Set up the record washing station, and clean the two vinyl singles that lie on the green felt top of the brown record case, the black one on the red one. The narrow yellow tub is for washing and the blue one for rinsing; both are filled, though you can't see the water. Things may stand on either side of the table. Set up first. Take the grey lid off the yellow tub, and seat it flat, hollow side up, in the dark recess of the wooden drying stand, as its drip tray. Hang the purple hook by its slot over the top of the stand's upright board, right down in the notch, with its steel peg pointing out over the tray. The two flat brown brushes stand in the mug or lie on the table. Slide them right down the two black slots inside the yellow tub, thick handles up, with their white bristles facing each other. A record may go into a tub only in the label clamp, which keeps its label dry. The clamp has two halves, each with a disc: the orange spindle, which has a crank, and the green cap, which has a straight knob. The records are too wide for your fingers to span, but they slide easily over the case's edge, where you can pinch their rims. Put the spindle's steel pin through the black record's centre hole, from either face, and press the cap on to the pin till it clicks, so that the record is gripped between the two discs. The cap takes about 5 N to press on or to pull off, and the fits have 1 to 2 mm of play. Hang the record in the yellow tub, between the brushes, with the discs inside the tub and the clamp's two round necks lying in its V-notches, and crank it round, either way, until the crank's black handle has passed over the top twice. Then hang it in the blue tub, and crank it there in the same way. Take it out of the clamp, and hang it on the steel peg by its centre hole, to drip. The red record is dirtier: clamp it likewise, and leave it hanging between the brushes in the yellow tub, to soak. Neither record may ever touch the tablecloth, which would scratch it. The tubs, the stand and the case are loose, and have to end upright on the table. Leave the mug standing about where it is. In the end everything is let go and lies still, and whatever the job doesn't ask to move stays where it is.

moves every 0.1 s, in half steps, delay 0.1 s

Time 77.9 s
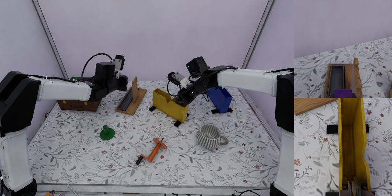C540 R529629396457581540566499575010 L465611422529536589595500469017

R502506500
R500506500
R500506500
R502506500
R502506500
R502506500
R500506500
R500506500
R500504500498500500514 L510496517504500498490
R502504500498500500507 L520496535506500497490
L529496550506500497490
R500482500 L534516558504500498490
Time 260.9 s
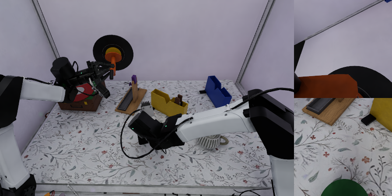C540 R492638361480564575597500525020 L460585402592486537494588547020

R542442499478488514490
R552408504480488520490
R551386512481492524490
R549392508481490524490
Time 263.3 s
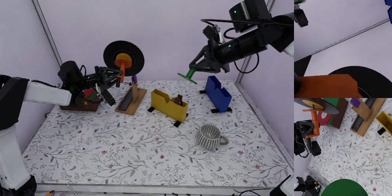C540 R531566367430562536571564529020 L471587392597487522501587548020

R525440491488488517490 L549488423514526500490
R529438495492490517490 L556488414514530498490
R517456488494490513490 L559488410516532498490
R508474483495490509490 L556488412516530498490
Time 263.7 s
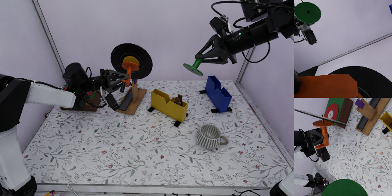C540 R534559369426559533567569528020 L478587383599486510507586551020

R502488480493490507490 L556490414514530498490
R500488484495492506490 L558494416512530497490
R501486488497494506490 L558496418512530497490
R501484490499494506490 L559498420513530495490
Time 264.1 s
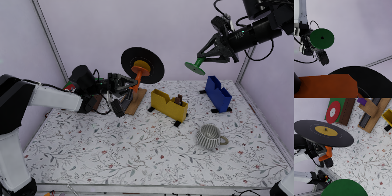C540 R535558368425559530566570527020 L488585371599484494517583554020

R501486492499496506490 L559502426513530495490
R503488494 L560504432511530495490
R500494498 L561506441508528497490
L561502445508526497490
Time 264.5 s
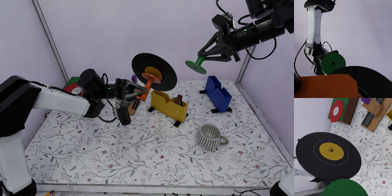C540 R535556367423557528564572528020 L496585359596483478527579555020

L558500446506526497490
R500504502 L556500448506524497490
R500504504 L554502454506522497490
R500504502 L547506461504520498490
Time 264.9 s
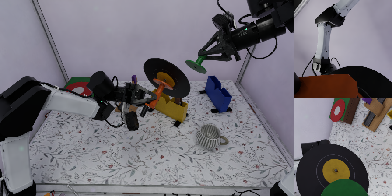C540 R535556367422557528563572529020 L504585350592482465536576554020

L535504474502514498490
L530504481502512498490
L526504485500510500490
L526504485500510500490
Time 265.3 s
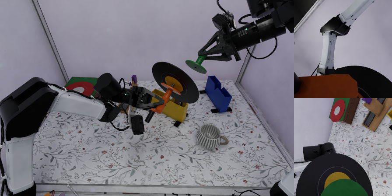C540 R535556367422557528563572529020 L509585345589482457541574554020

L524506485498508500490
L524506487498508500490
L523506489498508502490
L523506489498508502490
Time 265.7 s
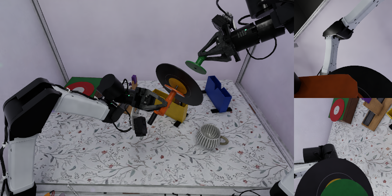C540 R535557367423557527563572528020 L512585342587482453544573553020

L521504490498506502490
L519506494496504502490
L516508498
L514510502
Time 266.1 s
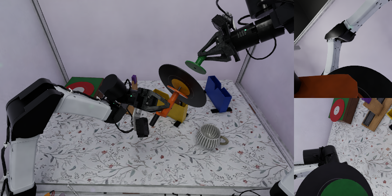C540 R535557367423557527563572528020 L513584341585482451545572552020

L512508503
L512506503
L512506503
L510506503
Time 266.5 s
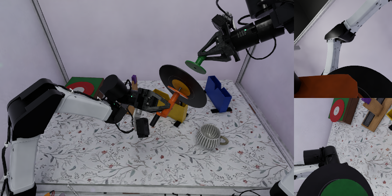C540 R535557367423557528563572528020 L513584341585482451545572552020

L508504503
L504500502
L502498502
hold
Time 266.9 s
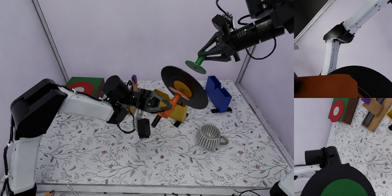C540 R535557367423557528563572528020 L514585341585482451545574551020

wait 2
R493504493502500500490
R483508488504502502490
R480514482
R475508475506500503490
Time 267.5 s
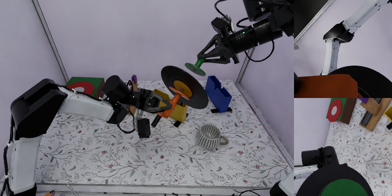C540 R535560367424558528565572527020 L514585341585482451545574551020

R473500475507500505490
R476500481507502505490
R479504488506502503490
R483502490
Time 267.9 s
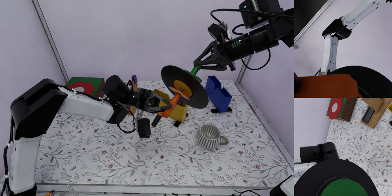C540 R532562363423558528564572527020 L514585341585481451545574551020

R485498490
R487502488
R487500486502498502490
R488500485
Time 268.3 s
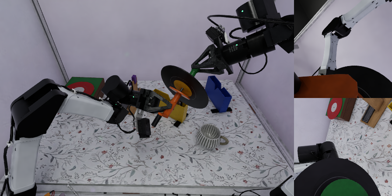C540 R530564362424558529564571527020 L514585341585481451545574551020

R489496489
R489498491
R493492493
R493492493
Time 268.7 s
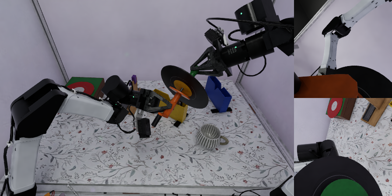C540 R529565361423558529564572527020 L514585341585481451545574551020

R495492493
R495492493
R495494493
R496496496
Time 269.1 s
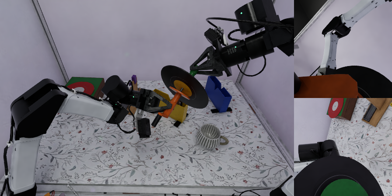C540 R529565360423557529564572528020 L514585341585481451545574551020

hold
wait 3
R498504500
R496508500
R492510497
